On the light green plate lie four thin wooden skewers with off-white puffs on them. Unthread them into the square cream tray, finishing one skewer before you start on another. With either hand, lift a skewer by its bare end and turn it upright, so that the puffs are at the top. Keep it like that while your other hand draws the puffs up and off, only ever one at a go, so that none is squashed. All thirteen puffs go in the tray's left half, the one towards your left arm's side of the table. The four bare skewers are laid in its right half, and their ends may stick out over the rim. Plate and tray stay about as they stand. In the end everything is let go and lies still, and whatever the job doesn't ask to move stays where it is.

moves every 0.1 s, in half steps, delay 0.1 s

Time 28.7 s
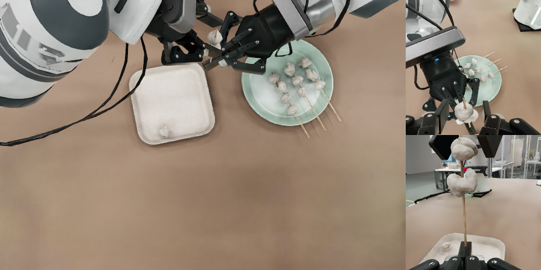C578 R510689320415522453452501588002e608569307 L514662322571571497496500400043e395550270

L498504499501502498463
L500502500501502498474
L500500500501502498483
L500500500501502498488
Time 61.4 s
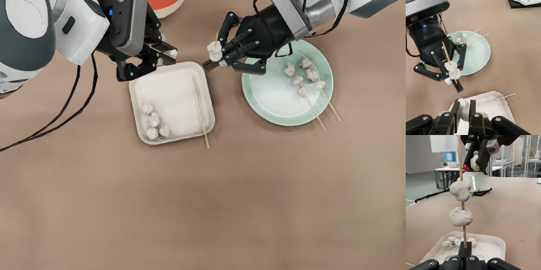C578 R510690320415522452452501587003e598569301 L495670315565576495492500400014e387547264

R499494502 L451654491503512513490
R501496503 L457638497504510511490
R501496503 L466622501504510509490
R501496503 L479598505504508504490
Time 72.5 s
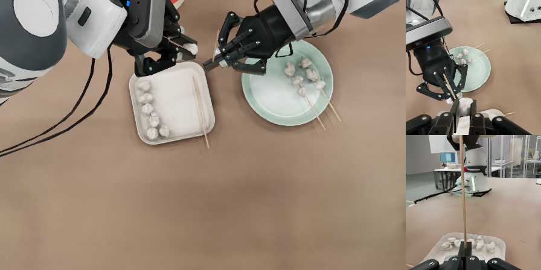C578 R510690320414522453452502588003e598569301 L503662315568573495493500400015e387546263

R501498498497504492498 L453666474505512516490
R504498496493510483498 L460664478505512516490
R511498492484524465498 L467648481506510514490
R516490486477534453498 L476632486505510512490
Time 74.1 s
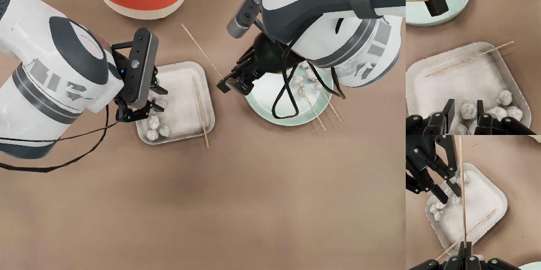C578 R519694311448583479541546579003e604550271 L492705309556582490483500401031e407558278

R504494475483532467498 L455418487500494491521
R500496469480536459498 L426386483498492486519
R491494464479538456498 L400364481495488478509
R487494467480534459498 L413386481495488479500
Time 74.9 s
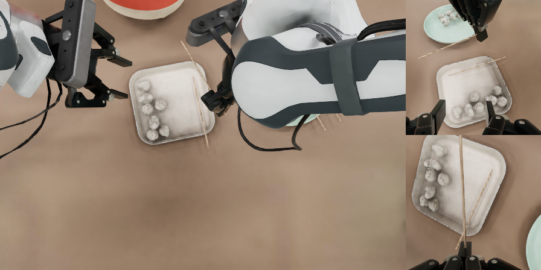C578 R517693299478594474579532551003e602551268 L476680310566575497493502400052e382545261

R465514449469550433498 L454448475497496487500
R468538462474544440498 L473472478496500494500
R474560471478538446498 L484486483496500496500
R484580488484526461498 L489492486
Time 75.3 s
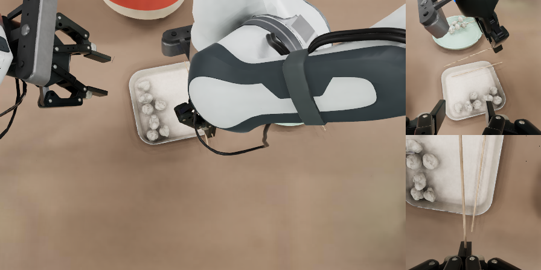C578 R513694290498593463595514529003e594555270 L470672309570571499496502400052e372543253

R493588496489516472498 L490494488
R498564504494510481498 L491492491
R498536504495508487498 L493492496
R496510504498508490498 L495492497
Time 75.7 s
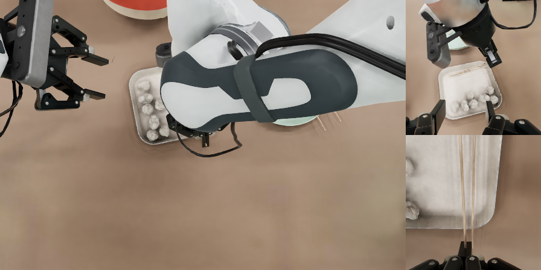C578 R512705288506591458597504522003e584562274 L469672308571570497496500400052e371543252

R496496504499506493498 L498496499
R498492504499506493498
R501494503499506493498
R504496502499504493498
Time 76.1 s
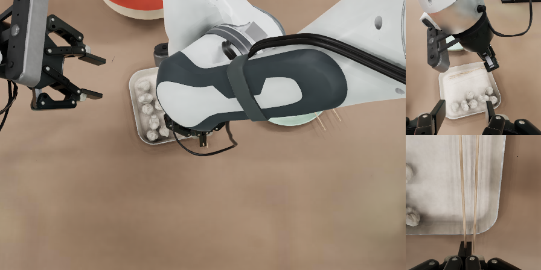C578 R511706288506591458598503520003e583564275 L469671308572570497496500400052e369543250

R504500502 L503502499
R504502500
hold
hold
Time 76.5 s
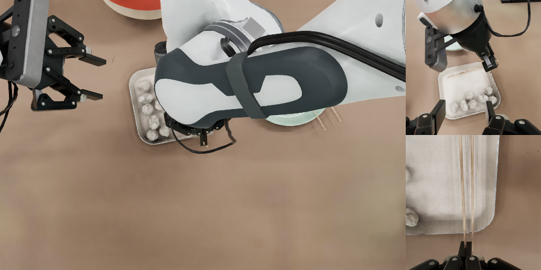C578 R511705289507590457598501519003e583564275 L469671307572570497496500400052e369543250

hold
hold
hold
hold
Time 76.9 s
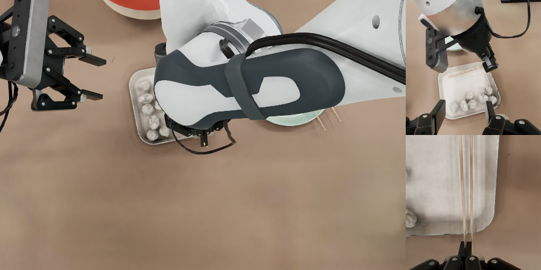C578 R511706288508590457598501519003e583564275 L469671307572570497496500400052e370543250

hold
R500500500500500500514
R500500500500500500511
R500500500500500500509
hold
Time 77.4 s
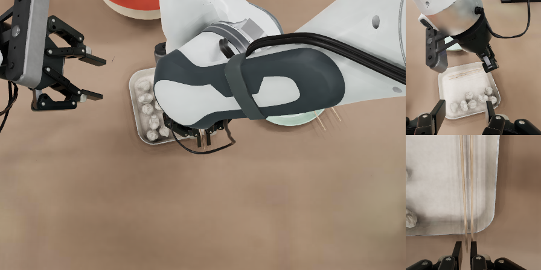C578 R511706288508590457598501519014e583564275 L469671307572570497496500400052e370543250

R504472502
R510442503502498501500
R550416512513494504500
R590396520527490509500
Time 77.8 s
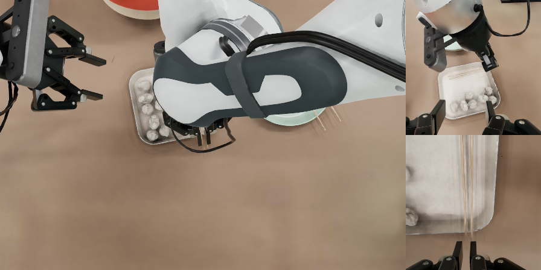C578 R512703289508590458598500520013e585562274 L469671307571570497496500400052e370543250

R639398522535488511500
R671408520538486512500
R691432517530484512512
R699450514521482511512
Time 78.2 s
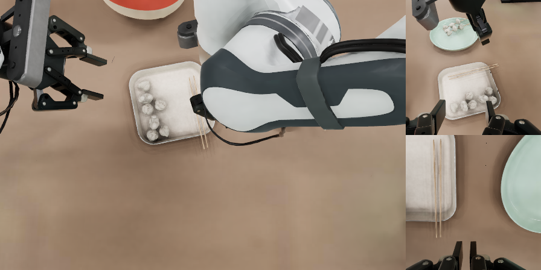C578 R526691296509596473596499527015e599552268 L469671307571570497496500400052e370543250

R699472517504480509509
R695488521493476505500
R666498520488478505500
R638500515487480503500
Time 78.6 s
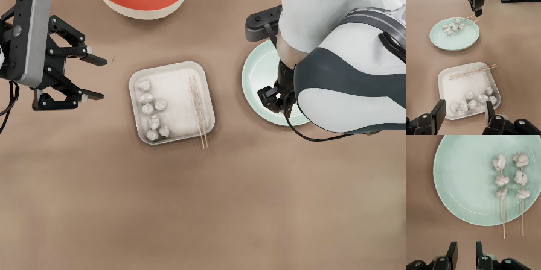C578 R553687300511596476594498535026e617545262 L469671307571570497496500400052e370543251

R586498502491486504500
R546494494494490504500
R521492488497492505500
R512492488500492504500
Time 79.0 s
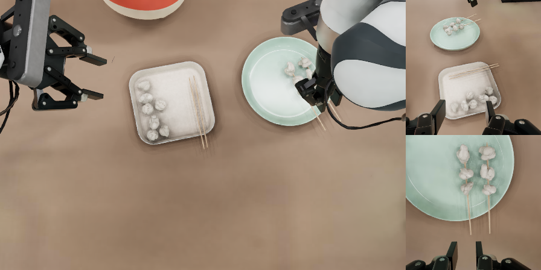C578 R566688303513595472592499539026e622544261 L469671308571570497496500400052e370543251

R510492489500494504500
R510492489500494504500
R509494491500496504500
R508494493
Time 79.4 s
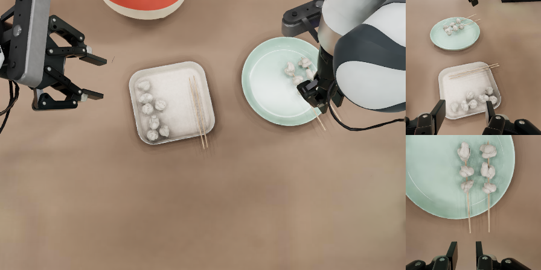C578 R567688302513595472591500541026e623544261 L469671308571570497496500400052e370543251

R504496497
R502500501
hold
R496504503
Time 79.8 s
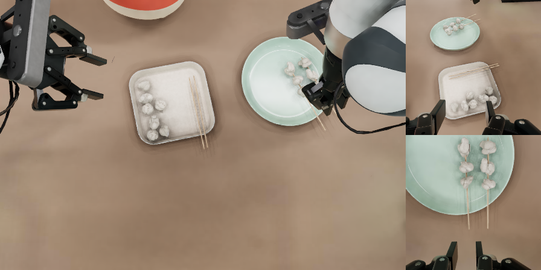C578 R568687301512595472591501542026e625544259 L469671308571570497496500400052e370543251

R496504503
R496504503
R496504503
R496504503
R496504503
R496504503
R497532496
R500560491
R504592484
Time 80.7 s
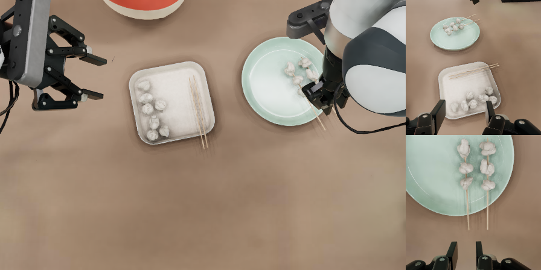C578 R568688301512596473591501542026e624544260 L469671308571570497496500400052e370543251

R507614477
R508606475
R504592478
R503574481
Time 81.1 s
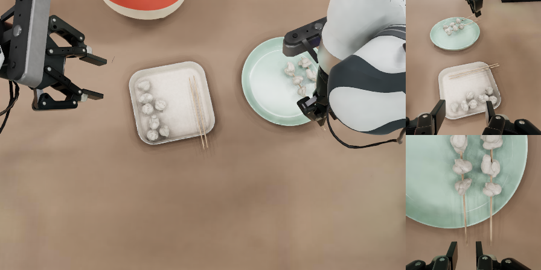C578 R569702299512595473591501542025e615546265 L469671308571570497496500400052e370543251

R500562482
R498542486499500502475
R496524489499500502475
R495512493499500502478
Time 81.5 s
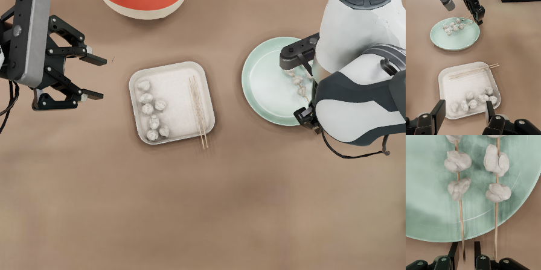C578 R570710297512595472591501542017e608549269 L469671308571570497496500400052e370543251

R494504495499500502489
R493500496
R493500496
R493484496
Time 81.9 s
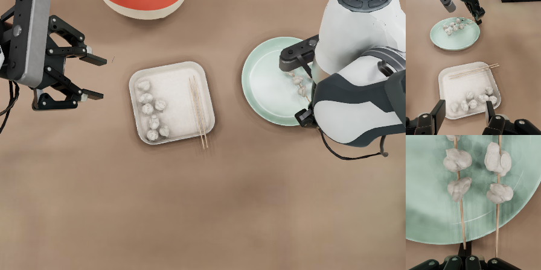C578 R570711297512595472591501542003e607549270 L469671308571570497496500400052e370543251

R495466497
R496438498
R499410497
R504402497
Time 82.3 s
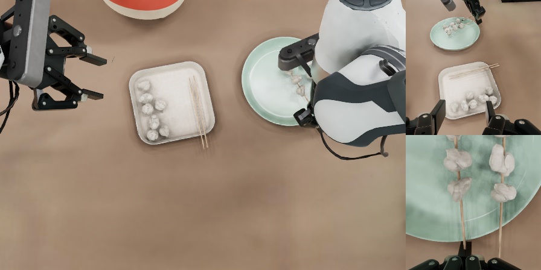C578 R569709296511595472590502543003e609548268 L469671308571570497496500400052e370543251

R507406499
R513430500
R520456501503504495498
R524476501501504494498
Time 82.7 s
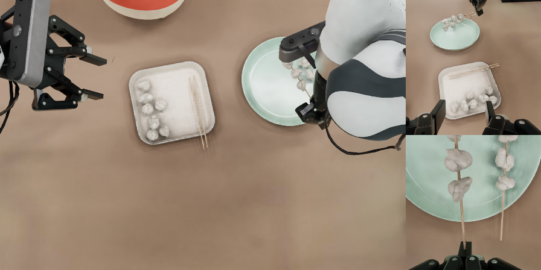C578 R566698296509595472590504543003e618545263 L469671308571570497496500400052e370543251

R527486500502504492498
R526490502502504492498
R523488503502504492498
R519488503501502494498
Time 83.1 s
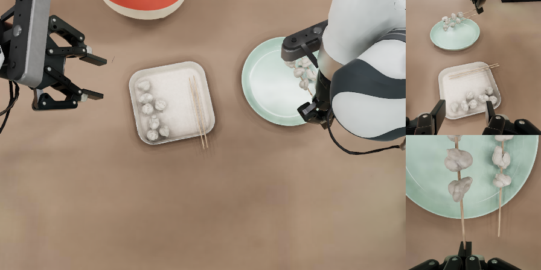C578 R568697296510595472590503543003e619545262 L469671308571570497496500400052e370543251

R511488501
R506492501
hold
hold
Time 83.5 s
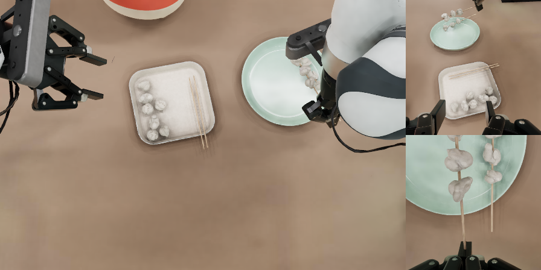C578 R570696296512595472591501542003e621544261 L469671308571570497496500400052e370543251

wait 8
R484500510502490505498
R469496518504480509498
R441488533510460516498
R416484548513444522498
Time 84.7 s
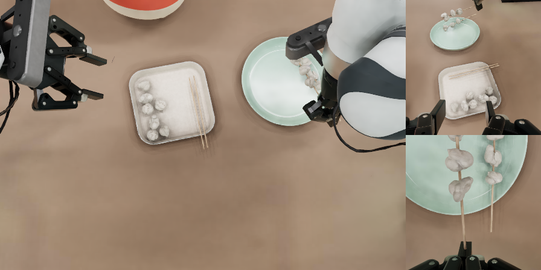C578 R569695297512596473589502546003e621544261 L469671308571570497496500400052e370543251

R397480554516432526498
R389480557517426529498
R387484557517424529498
R386488559517424529498
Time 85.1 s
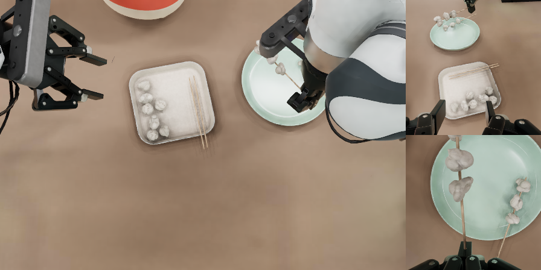C578 R557691305506599484570507571003e620544261 L469671308571570497496500400052e370543251

R387490560517424529498
R386492559517424529498
R388494554514426534498
R389496548512428539498
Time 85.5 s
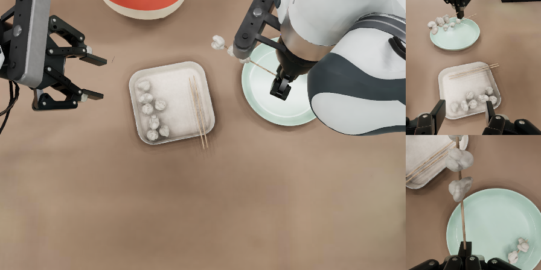C578 R543687314496600493538508592003e617545262 L469671308571570497496500400052e370543251

R394500539509434549498
R408504532506444550498
R429506527506458541498
R443510525505466540498
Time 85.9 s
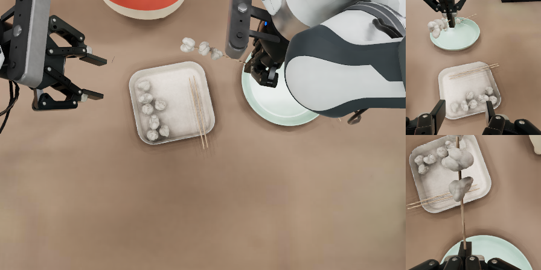C578 R529685318476597492506510599003e613546264 L469671308571570497496500400052e370543250

R454510522504474533498
R454510520502474541498
R462510519503480535498
R459514515497478546498
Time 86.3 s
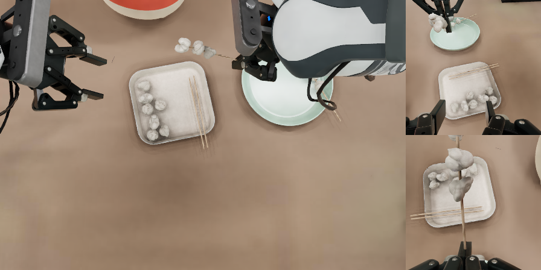C578 R524685320459591488491509599003e611547266 L469671308571570497496500400052e370543250

R455514509492476556498
R453516510487474567498
R454518515487474572498
R456520521489474572498 L522488509
